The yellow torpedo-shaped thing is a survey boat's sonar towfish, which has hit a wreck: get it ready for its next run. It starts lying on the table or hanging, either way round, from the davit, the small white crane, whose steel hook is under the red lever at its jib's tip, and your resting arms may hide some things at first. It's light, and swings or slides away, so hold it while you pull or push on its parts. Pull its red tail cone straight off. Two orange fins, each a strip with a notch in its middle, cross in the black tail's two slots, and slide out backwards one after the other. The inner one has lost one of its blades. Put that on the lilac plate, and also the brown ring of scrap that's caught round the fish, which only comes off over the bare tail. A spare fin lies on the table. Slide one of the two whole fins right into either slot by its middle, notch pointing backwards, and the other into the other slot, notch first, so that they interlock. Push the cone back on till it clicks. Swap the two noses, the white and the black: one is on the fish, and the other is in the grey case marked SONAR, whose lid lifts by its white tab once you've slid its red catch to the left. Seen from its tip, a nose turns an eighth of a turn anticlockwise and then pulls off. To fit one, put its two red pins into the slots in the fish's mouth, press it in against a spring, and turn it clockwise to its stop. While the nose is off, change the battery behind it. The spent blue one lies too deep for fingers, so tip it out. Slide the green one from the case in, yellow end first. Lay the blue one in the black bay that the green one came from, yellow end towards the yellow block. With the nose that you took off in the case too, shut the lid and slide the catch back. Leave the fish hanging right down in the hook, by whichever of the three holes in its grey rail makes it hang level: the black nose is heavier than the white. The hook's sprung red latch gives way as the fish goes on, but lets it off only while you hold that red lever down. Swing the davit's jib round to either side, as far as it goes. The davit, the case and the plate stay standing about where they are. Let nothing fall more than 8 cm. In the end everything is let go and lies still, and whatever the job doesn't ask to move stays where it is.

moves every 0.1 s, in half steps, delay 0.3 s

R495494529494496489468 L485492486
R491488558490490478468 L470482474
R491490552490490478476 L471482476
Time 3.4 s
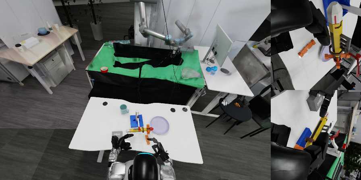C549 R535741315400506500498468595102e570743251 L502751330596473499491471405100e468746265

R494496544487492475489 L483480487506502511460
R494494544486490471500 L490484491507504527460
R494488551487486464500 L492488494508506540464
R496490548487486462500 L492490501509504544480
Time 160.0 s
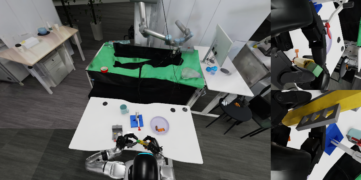C549 R528753327410542507503489599026e565748259 L512731323599501486486494401017e440717285

L506510498
L503506497
L503504497
L503504497
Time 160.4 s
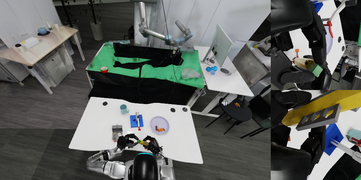C549 R528753327410542507503489599026e565748259 L513733323599502486486494401017e441719285

L503504497
L502502499
hold
hold
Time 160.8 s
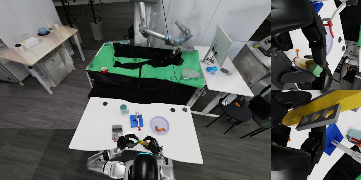C549 R528753327410542507503489599026e565748259 L514734323599502486486494401017e441719285

hold
hold
L500500500500498500515
L500500500500498500515
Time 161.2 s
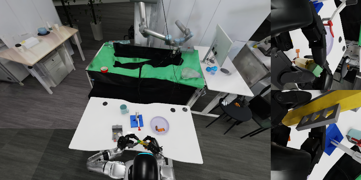C549 R528753327410542507503489599026e565748259 L514734323599503486486494401017e441719285

L500500500500500500512
L501500497500500500508
L501500497499500498506
L499500498500500500505
L500500500500500500505
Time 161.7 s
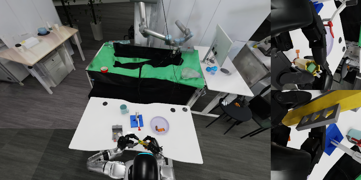C549 R528753327410542507503489599026e565748259 L514734323599503486487494401020e441720285

L500498500500500500505
L500498500500500500505
hold
hold
L498500501
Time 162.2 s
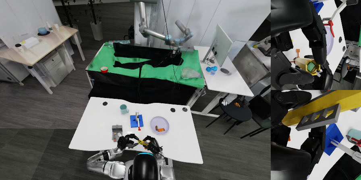C549 R528753327410542507503489599026e565748259 L514734323599502486486494401022e441720285

L478496497
L459490491
L461496497510504509524
L480500503519510519524
L489512510524514527520
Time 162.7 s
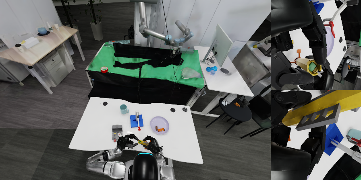C549 R528753327410542507503489599026e565748259 L512734322599504486486494401022e441718284

L489520510527514535513
L487526511528514537509
L487526511528514537507
L487528511526514538506
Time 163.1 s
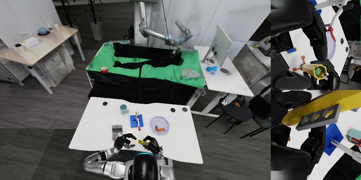C549 R528753327410542507503489599026e565748259 L508735323596519481480503402039e439712284

L487528511526514538505
L487532511526514538505
L485534512526512538505
L486536513524512538505
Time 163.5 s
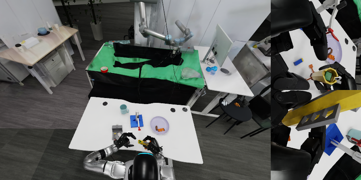C549 R528753327410542507503489599026e565748259 L507738324589539477470512405041e439711285

L488534513524514538500
L488536513524514538500
L487538511524512538500
L488540513524512538500
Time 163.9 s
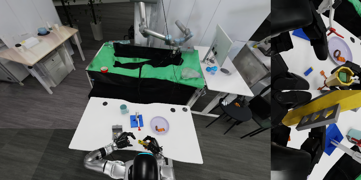C549 R528753327410542507503489599026e565748259 L505743325575563477457519412042e439710287

L486540513524512538500
L488540513524512538500
L486542513523512541500
L486544515523512541500
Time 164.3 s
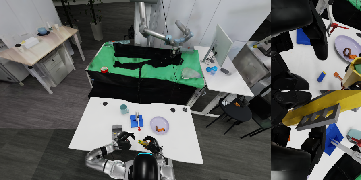C549 R528753327410542507503489599026e565748259 L504749326560578481447521418042e440711289

L486544515525512540500
L486548515524510538500
L483550519525510540500
L483550519525508540500
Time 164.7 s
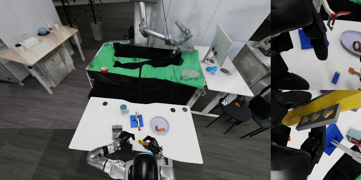C549 R528753327410542507503489599026e565748259 L502755328539591488436518426042e442713292

L484550520526508539500
L484554520526508539500
L483556523527510541500
L482554521526508539500
